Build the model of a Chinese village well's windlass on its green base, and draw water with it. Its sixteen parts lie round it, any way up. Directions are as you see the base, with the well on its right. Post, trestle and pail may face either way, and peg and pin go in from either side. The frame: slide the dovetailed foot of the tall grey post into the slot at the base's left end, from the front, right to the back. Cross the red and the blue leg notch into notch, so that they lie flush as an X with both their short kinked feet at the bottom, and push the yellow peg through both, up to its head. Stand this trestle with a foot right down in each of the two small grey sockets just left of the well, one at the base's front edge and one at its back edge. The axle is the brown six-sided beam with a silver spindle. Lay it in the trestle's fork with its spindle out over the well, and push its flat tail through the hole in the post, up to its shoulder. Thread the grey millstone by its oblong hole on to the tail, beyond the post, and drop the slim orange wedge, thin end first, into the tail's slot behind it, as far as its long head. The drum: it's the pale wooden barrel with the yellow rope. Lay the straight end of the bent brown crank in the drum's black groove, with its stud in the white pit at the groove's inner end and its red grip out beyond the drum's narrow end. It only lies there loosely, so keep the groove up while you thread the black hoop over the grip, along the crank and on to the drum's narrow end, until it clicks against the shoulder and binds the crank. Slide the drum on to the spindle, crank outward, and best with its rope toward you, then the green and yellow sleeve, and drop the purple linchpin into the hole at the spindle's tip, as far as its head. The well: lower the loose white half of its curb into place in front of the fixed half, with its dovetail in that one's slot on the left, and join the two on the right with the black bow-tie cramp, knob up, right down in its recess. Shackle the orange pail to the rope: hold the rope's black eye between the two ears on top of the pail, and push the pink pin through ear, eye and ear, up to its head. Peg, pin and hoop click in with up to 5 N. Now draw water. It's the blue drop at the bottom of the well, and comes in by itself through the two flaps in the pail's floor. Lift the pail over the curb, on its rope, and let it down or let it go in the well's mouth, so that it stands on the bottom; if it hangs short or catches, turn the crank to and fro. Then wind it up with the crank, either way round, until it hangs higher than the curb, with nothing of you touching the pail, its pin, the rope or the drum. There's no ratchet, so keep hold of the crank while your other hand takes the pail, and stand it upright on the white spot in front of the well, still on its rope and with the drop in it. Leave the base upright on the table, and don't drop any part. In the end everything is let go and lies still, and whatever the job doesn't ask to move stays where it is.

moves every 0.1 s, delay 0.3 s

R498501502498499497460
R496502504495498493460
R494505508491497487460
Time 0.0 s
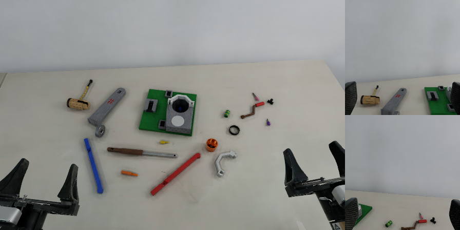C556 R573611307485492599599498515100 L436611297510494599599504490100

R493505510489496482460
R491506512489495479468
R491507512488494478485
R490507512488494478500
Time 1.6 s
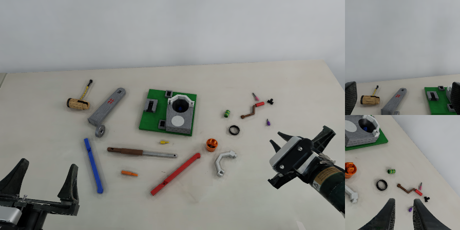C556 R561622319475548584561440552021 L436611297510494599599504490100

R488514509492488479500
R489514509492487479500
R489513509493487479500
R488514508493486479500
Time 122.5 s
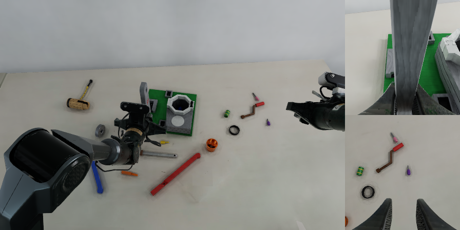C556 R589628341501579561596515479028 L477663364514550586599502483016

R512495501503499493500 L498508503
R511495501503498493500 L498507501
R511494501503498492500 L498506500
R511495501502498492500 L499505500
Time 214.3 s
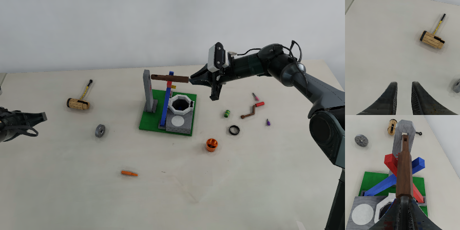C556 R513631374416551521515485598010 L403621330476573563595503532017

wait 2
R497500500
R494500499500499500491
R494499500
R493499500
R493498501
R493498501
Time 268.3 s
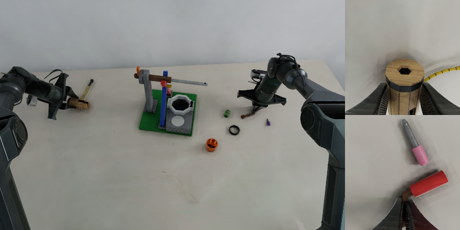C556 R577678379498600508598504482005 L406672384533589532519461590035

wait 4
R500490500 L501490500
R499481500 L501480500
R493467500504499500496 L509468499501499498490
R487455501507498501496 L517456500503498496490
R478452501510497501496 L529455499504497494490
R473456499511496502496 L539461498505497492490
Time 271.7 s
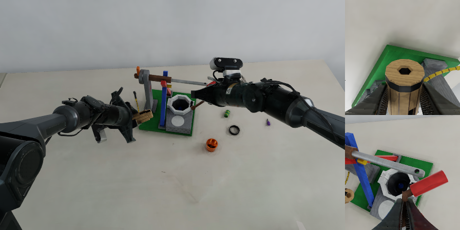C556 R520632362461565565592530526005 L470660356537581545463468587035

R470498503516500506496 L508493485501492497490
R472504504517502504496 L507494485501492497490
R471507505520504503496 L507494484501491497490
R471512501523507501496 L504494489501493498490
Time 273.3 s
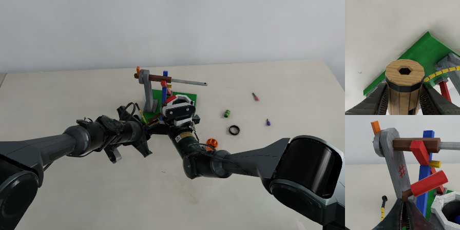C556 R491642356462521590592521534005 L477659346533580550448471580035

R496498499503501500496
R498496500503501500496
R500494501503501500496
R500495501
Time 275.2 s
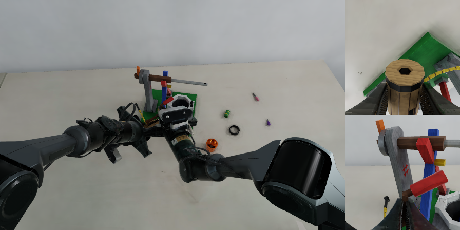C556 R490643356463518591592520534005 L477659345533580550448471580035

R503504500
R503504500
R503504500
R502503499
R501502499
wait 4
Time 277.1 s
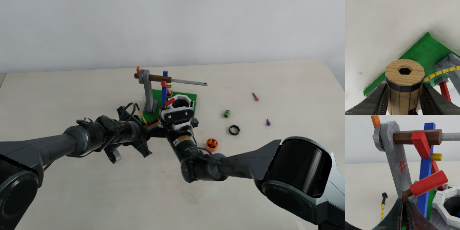C556 R491644355462520590592521533005 L477659345533580550448471581035

hold
hold
hold
R500502500
hold
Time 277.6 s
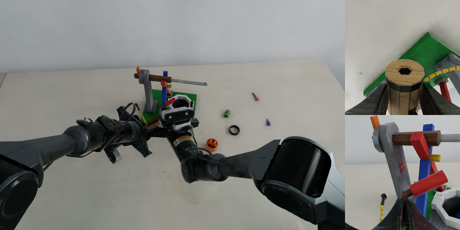C556 R491644355463519591592521533005 L477659345533580550448471580035

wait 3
R497497500499499499496
R494493500500498498496
R494494500
R495494500
R497497501
R500499501
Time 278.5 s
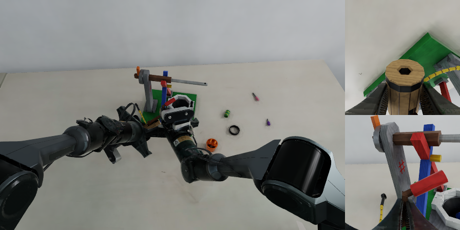C556 R491644355463519591592520534005 L477659345533580550448471581035

hold
hold
hold
hold
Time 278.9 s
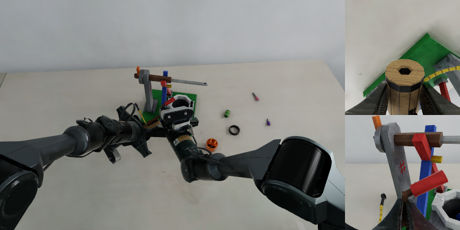C556 R491644356462519591592519534005 L477659345532580550448471580035

R500502500498501503496
R501504500497501506496
R502505500497501509496
R503505501496502511496
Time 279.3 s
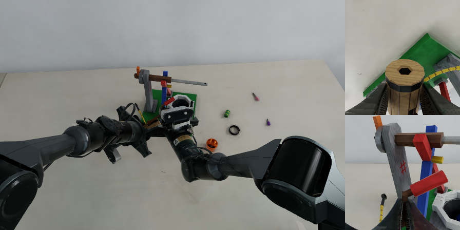C556 R491644356462519590592519535005 L477659345532580550448471580035

R504504501497503512496
R504502501497503512496
R503499502499502509496
R502498502500502505496
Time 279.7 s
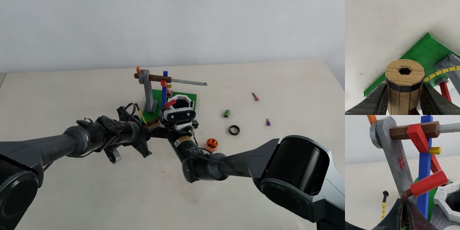C556 R491646355461521590590528532005 L477659345533580550448471581035

R501496502501501503496
R501496501
R501496501
R501496501
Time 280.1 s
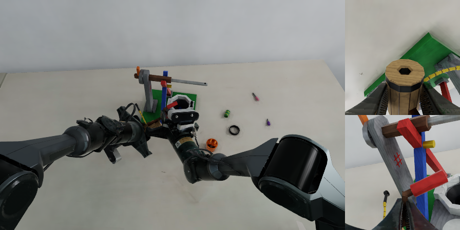C556 R492648355461522590589535530005 L477659345533580550448471581035

R501496501
R501496501
R501497501
R500497501
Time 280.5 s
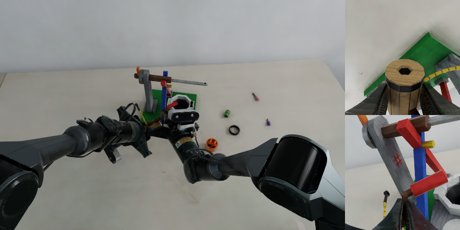C556 R492648355461521590588536530005 L477659345533580550448471581035

hold
hold
hold
R499500499
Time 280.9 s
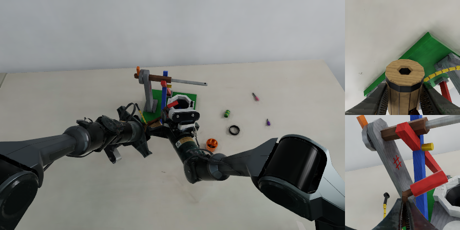C556 R492647356462520590588537529005 L477659345533580550448471581035

R499502499
R500503498
R500504498
R501505498500500500496
R502506499
R502506499
R501506499
R501505500
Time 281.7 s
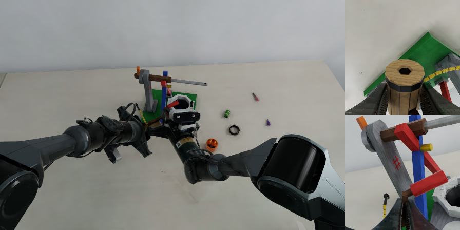C556 R493647356462519590588537529005 L477659345533580550448471581036

R501505500
R501505500
R501505500
R501505500
R501504500
R501503500
hold
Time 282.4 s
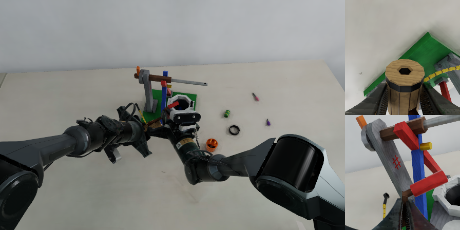C556 R493648356461519590588538530005 L477659345533580550448471581036

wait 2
R500501499
R498501499
R497502498
R496502497
R496502497
R497502498
R497502499
R497502499
R497502499
R497502499
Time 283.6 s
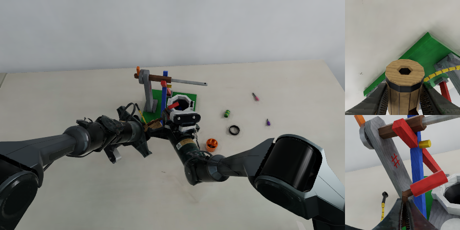C556 R493648356462519591588537529005 L477659345533580550448471581036

R500500500
hold
hold
hold
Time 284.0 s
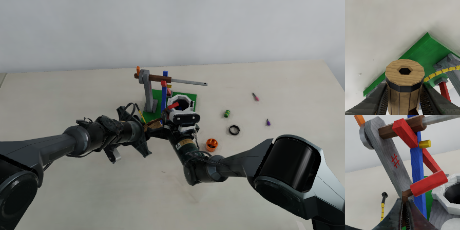C556 R493648356462519591588537529005 L477659345533580550448471580036

R498500499499499501496
R497499499
R496500499
R494501498
R495501498
R495500498
R496500498
R495501498
R496500499
R496500499
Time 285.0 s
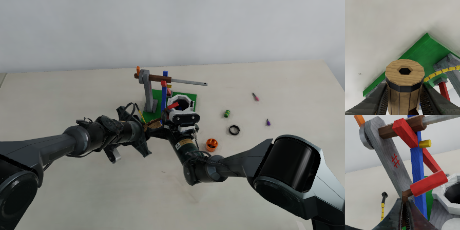C556 R492648356462519591588538529005 L477659346532580550448471580036

R497500499
R497500499
R497500499
R498500499
R498500499
R498500499
R498500499
hold
R499500499
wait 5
R500499500500500501496 L499501499
R502498501 L498503498
R503497502500501502496 L497504498499500501490
R504496503 L496505498
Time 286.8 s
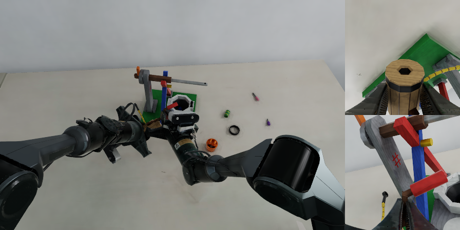C556 R492649356462519591588538529005 L477659346532580550448471580036

R504496503 L497504498
R504495503 L497504499
R504495503 L497504499
R504495503 L497504499
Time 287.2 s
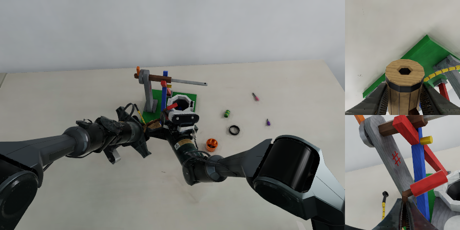C556 R492649355462520590588539528005 L476659345532580550448471580036

R504495503 L497504499
R504495503 L497504499
R504496503 L497503499
R504496502 L497503499
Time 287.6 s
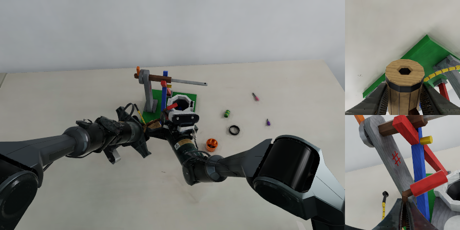C556 R492649355462520590588539528005 L476659345532580550448471580036

R504496502 L498503499
R503496502 L498503499
R502496502 L498503499
R502496501 L498502499
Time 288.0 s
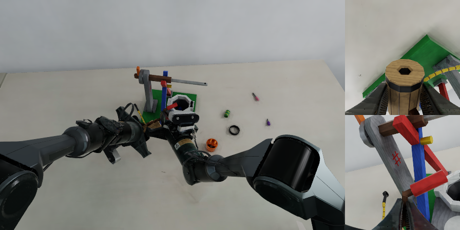C556 R492649355462520590587539528005 L476659345532580550448471580036

R502497501 L498502499
R502498501 L498502499
R502499501 L498502499
R501499501 L499502499
R501499501
R501498501
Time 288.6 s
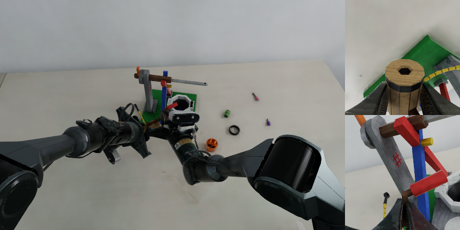C556 R492648355462520590587539529005 L476660345532581550448471580036

R501499501
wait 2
L500498502
L500498502
L501498502
L501498502
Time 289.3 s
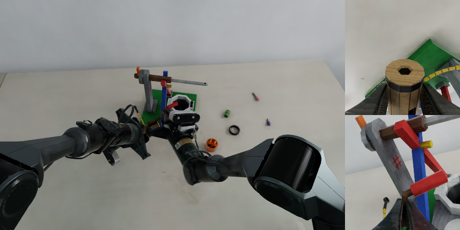C556 R492648356462518591587539529005 L476661344532581549448471581036

R498502499 L501498502
R496503497 L501498502
R495504496500500500496 L501498501
R495504496 L501498501
R495504496 L501498501
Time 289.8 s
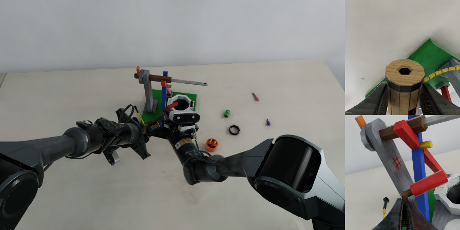C556 R492648356462519591587540528005 L476661344532581549448471581036

R496503498 L500498501
R497503499 L500498501
R497503499
R497502499
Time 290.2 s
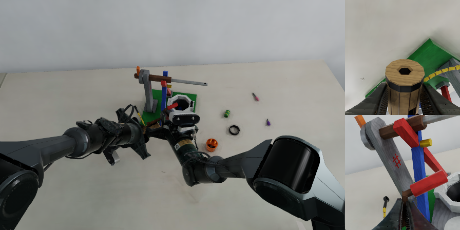C556 R492648355463519591587540528005 L476661344532581549448471581036

R497502499
R498500499
hold
hold
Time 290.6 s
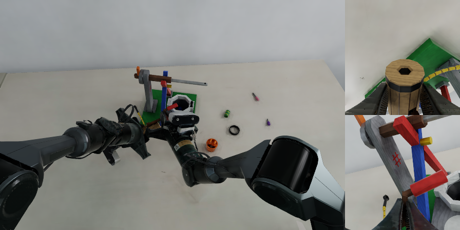C556 R492649355463519591587540528005 L476660345532581549448471581036

hold
R501502500
R502503501
R503504501
R503505500
R501505499
R499506498
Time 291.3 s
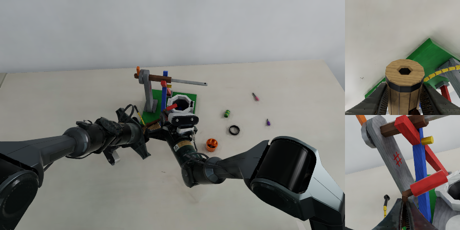C556 R492649355463518591587540528005 L476660345532581549448471581036

R498506497
R498506497
R499506498
R499506498
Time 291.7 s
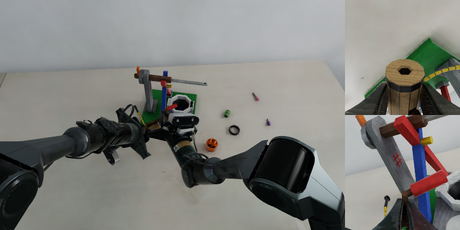C556 R491649355463517591587541528005 L476660345532581549448471581036

R500506499
R500506499
R500505499
R500505499
R500505499
R500505499
R500505499
R500504499
R500504499
R500504499
R501503500
R501503500
R501503500
R500503500
R500503500
R500503499
R500503499
R500502499
R501502500
R501502500
R500502499
R500502499
hold
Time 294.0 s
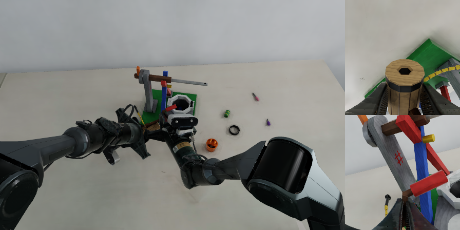C556 R491649354462517591587540528005 L476661344532581549448471581036

R500500500
R499497500
R500496500
R501494501500499500496
R501494501
R502494501
R502495500
R501495500
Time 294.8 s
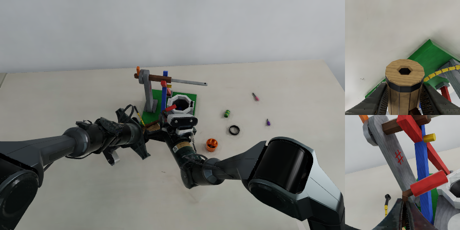C556 R491650354462518591587540529005 L476661344532581549448472581036

R502495500
R502495500
R501495500
R501495501
R501495501
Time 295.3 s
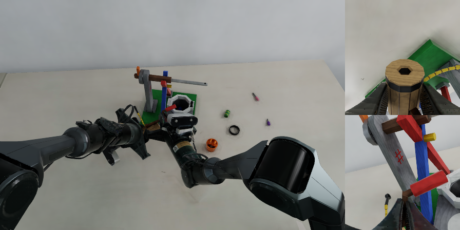C556 R491650354462519590587539529005 L476661344532581549448472581036

R500496501
R500495501
R498493501
R498494501
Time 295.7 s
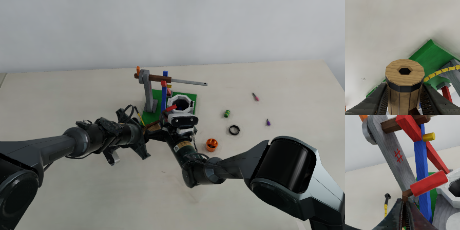C556 R491650354461520590587539529005 L476661344532581549448472581036

R498494501
R499494501
R499494501
R499494501
R499495501
R499496501
R499496501
R499497501
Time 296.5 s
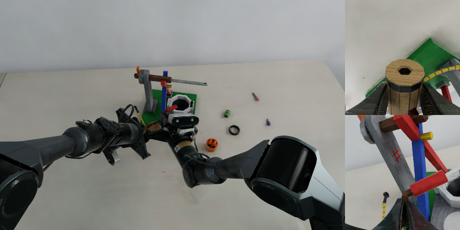C556 R492650354462520590588539529005 L476660344532581549448472581036

R499497501
R499497501
R499497501
R500498500 L500502500
hold
L500502499
L500502499
R500500500
R500502501
hold
R499503500
R499503500499500499514
R500504500499500499508
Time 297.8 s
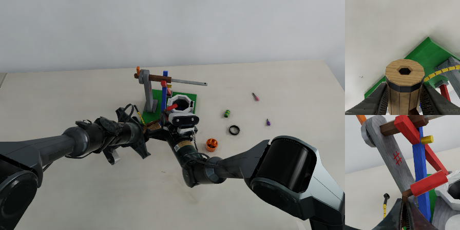C556 R492649355462518591587540529005 L476660345532581549448471581036

R500504500
R500505500
R500504500
R500504500
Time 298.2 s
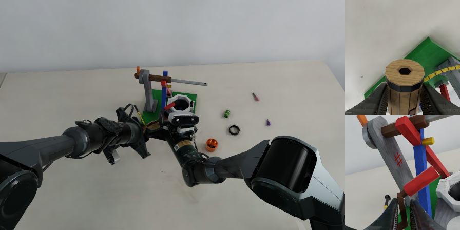C556 R491649355462518591587540529013 L476660345532581549448471581036

R500504499
R501504499499500499508
R500504499499500499508
R501503500499500499505
R501503500
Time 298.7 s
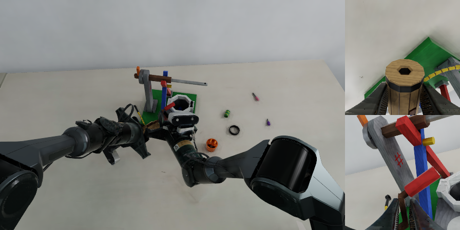C556 R491649355462518591587540529015 L476660345532581549448471581036

R501502500
hold
hold
hold
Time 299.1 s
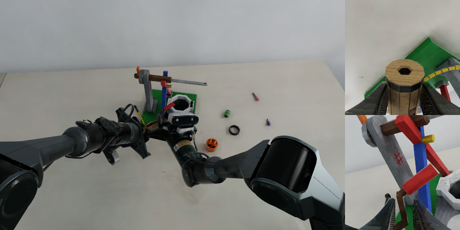C556 R491649355462519590587540529021 L476660345532581549448471581036

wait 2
R503499491
R506496481
R518494479498499499500
R528488483497499500500
R530491496490498499500
R527498506484496497500
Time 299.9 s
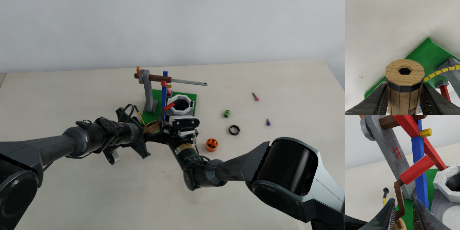C556 R493651351462521590588539528021 L476660345532581549448471581036

R522504510480494494528
R519508509478493492528
R518508507479492491514
R519506507480491491500
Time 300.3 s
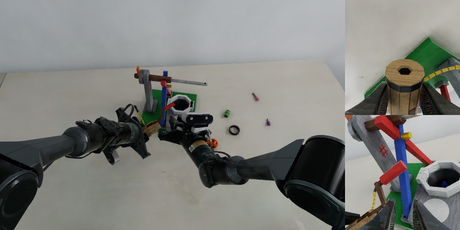C556 R503649351461536584589539524035 L476660345532581549448471581036

R525507506480491489500
R530508505480492488500
R536509503481494487500
R540509502483496487500
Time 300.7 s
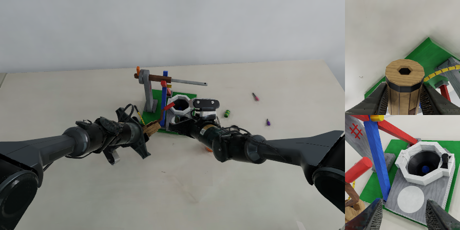C556 R509654353460558571591535522048 L476660345532581549448471581036

R532505501488498490500
R533504501489500490500
R536504502489502490500
R537504502490502490500
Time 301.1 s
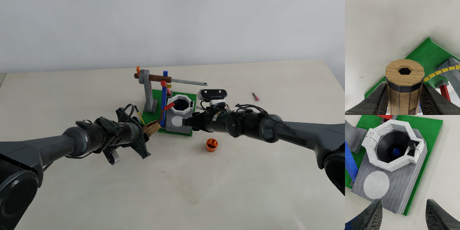C556 R521658355466577554594526522048 L476660345532581549448471581036

R541507501489503489500
R543509500489504489500
R543510499489504488500
R539511499490505490500
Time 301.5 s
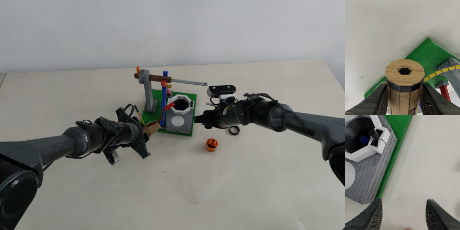C556 R533660355477587543597516518048 L476660345532581549448471581036

R534510499492505491500
R528509499494504493500
R523507500495503494500
R516504501497503496500
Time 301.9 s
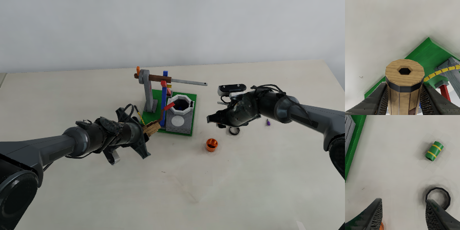C556 R544663355489593534599507514048 L476660345532581549448471581036

R512505502498503497500
R509506502499502498500
R509507502499502498500
R508507502
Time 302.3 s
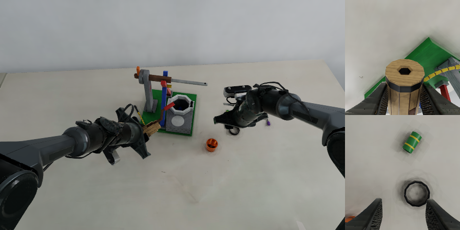C556 R551666355495595529599502512048 L476660345532581549448471581036

R508507502500502498500
R508507502
R507507502
R505505502
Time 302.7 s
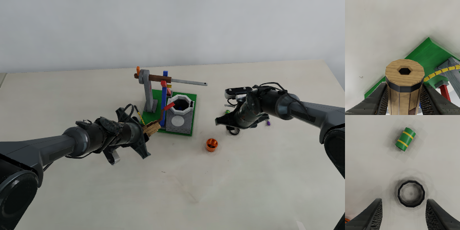C556 R553668355497596528599500511048 L476660345532581549448471581036

R504503501
R503502500
R503501500
R503501500
